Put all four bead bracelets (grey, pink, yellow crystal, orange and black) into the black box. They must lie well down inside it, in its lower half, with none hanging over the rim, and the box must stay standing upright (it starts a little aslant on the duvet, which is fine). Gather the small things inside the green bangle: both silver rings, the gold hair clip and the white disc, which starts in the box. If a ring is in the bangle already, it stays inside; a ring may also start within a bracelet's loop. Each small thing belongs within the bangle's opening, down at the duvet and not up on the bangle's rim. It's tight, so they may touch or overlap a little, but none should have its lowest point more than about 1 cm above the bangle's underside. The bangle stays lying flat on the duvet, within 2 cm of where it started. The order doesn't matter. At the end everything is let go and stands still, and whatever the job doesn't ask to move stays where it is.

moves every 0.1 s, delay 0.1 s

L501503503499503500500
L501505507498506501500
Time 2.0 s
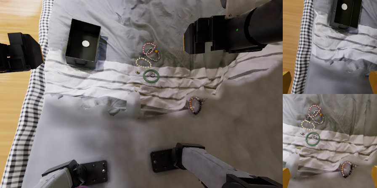C570 R550574310499585552600496508093 L439572291491587549599503513093

L504512516496514502500
L506518524494521503500
L510524534493531504500
L512526542494538505500
L513524546495542507500
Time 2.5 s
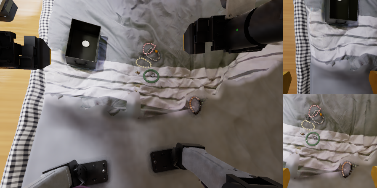C570 R550574310499585552600496508093 L439581298498592539600505494093

L514521548498545508500
L514520548499546509500
L513521546499546510500
L513522546500547510500
L513524545500547511500
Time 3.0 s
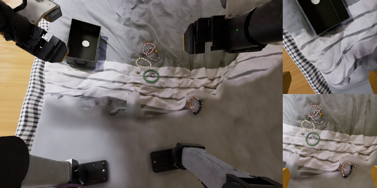C570 R550574310499585552600496508093 L443594316507596528582510444093

L512525544501547512500
L511526544502547513500
L509527544503547514500
L507528544504546515500
L505525539505542514500
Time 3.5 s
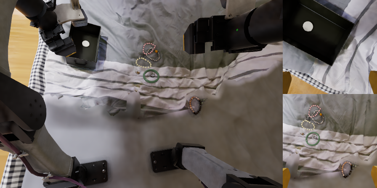C570 R550574310499585552600496508093 L448607333509597523539518410093

L505522535505539512500
L503515526504530510500
L502509520504523508500
L501505510502515505500
L501501506501510503500
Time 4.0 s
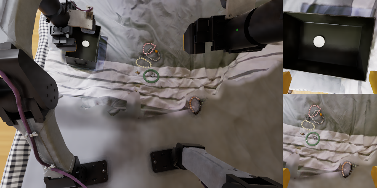C570 R550574310499585552600496508093 L449615343508597524500524403093

L500500504500506502500
L500501503500504502500
L501503500499503501500
L501504500498502501500
L501504500
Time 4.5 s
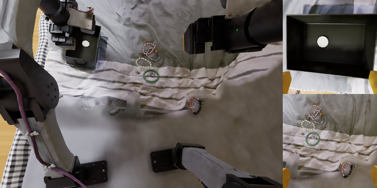C570 R550574310499585552600496508093 L449614345507596526495526404093

L501503499
L501501498
L501499497
L500499497
L500499497
L500499497
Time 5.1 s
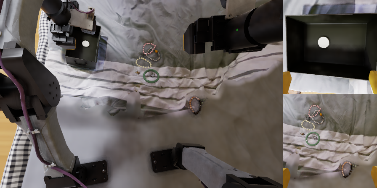C570 R550574310499585552600496508093 L449615346507596526493526404093

L500499498
hold
hold
hold
hold
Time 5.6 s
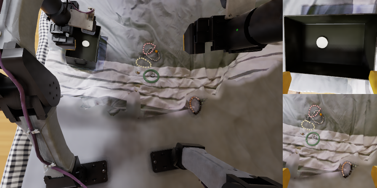C570 R550574310499585552600496508093 L449615345507597525493525403093

L500504502
L500510503499500501500
L501523508498499502500
L502536512496499503500
L502547515495498504500
L502549517496498504500
L500533516499497503500
L499525515501497503500
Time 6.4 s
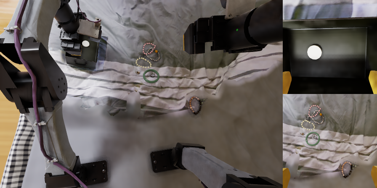C570 R550574310499585552600496508093 L451629347504599516491516402093

L498521515502497503500
L498521516501497502500
L499518513501497502500
L499517510500497501500
L498515506
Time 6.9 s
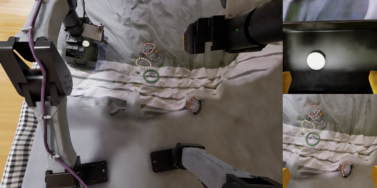C570 R550574310499585552600496508093 L450637350501599514492514401093

L498514506499498500500
L498515506
L498514505499498500500
L497513501497498500500
L496512502497498500500
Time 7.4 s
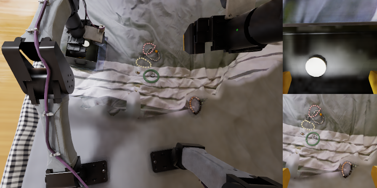C570 R550574310499585552600496508093 L450641352501599513492513401093

L496513500496498500500
L497512496495498500500
L497510494495498500500
L497507494496498500500
L497505495497498500500
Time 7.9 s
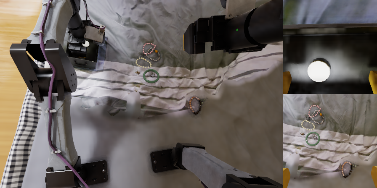C570 R550574310499585552600496508093 L450643353501599512492512401093

L498505495
L498505496
L498505497
L498505497
L499504498
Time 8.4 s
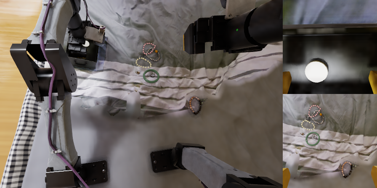C570 R550574310499585552600496508093 L450643353501599510493510401093

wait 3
L499503500
L498506500
L497508500
L497510500
L496510502
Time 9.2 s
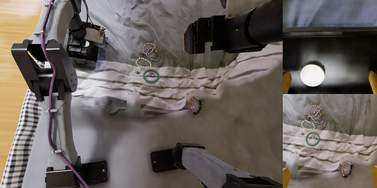C570 R550574310499585552600496508093 L450645352501600508494509401093

L496507504
L496505505
L496504504
L497504504
L497504504
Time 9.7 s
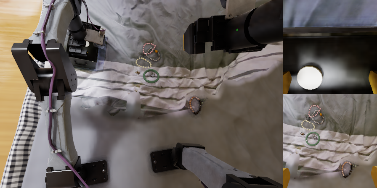C570 R550574310499585552600496508093 L450646352501600508494508401093

L497504503
L498502502501501500460
L500501501501501500460
L500501500500501500460
L499501500500501500468
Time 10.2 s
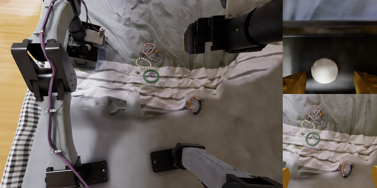C570 R550574310499585552600496508093 L449647352501600509494509401045

L499501500500501500478
L499500500500501500494
hold
hold
hold
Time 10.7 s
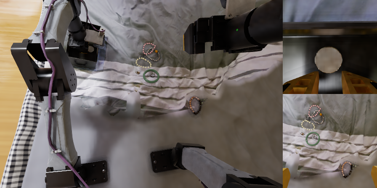C570 R550574310499585552600496508093 L449647352501600509494509401024

hold
hold
hold
hold
L499501501500500500540
L499500501500500500540
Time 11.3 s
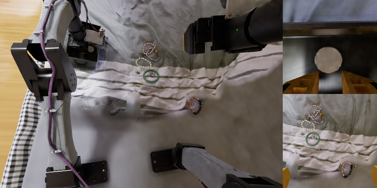C570 R550574310499585552600496508093 L449647353501599510493510401033

L499501496498499500540
L499502494497499501530
L500502494497499501520
L500503493497500501506
L500503493497500500500
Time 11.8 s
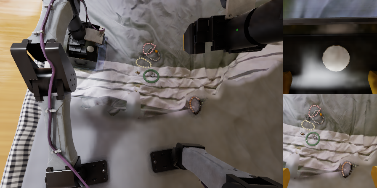C570 R550574310499585552600496508093 L449646354501599513493513401091

L500503493497499500500
L500503493497499500500
L501496493498500500500
L502490493500500501500
L503478492502500501500
L504467493505499501500
L506454499509499501500
L507442504513500501500
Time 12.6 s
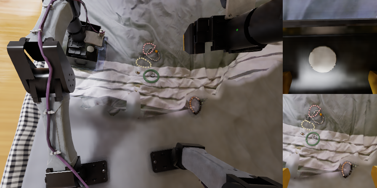C570 R550574310499585552600496508093 L449647350501600508493508401092

L509432508517500500500
L511428509518500500500
L512433509518500500500
L513441510516500499500
L511455508513500499500
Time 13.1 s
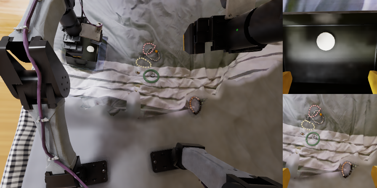C570 R550574310499585552600496508093 L449633349499599516493516402092

L510465508511500499500
L510468508510500499500
L510468509510500499500
L510466509511500499500
L510467509511500499500
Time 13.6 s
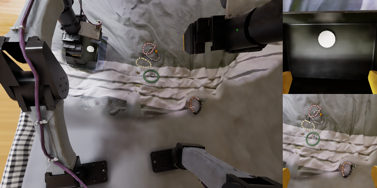C570 R550574310499585552600496508093 L449631349499598517493517402092

L510469508510500499500
L508476507508500499500
L505488505504500499500
L502499503
L500503502
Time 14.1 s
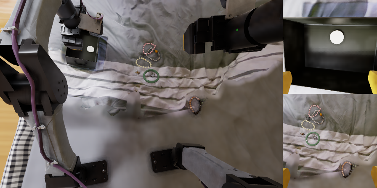C570 R550574310499585552600496508093 L451622350499596526493526404092

L500503502
L500503502
L500503502
L500503502
L500503501
L501505500
L501506499
L501506499
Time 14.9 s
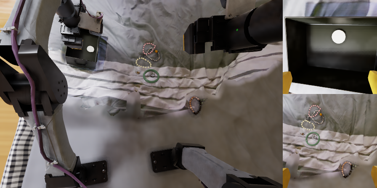C570 R550574310499585552600496508093 L451621351499596527493527404092

L501506499
L501506499
L501505499
L500505499
L500503499
hold
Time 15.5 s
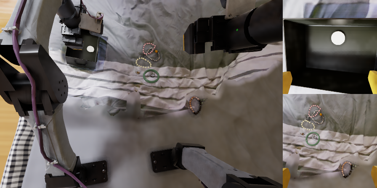C570 R550574310499585552600496508093 L451622351500596527493527404092

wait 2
L501507499498500499496
L502512499497500498500
L505525499494501495486
L508535498492501493488
L507527498494501494493
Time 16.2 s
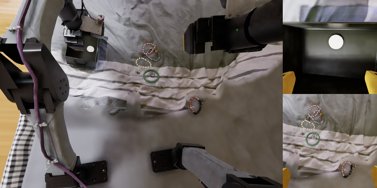C570 R550574310499585552600496508093 L453627351502597523493523403080

L506524499495501494487
L505519499496501494487
L505521500496501493493
L502516500497501495500
L499512501497500497500
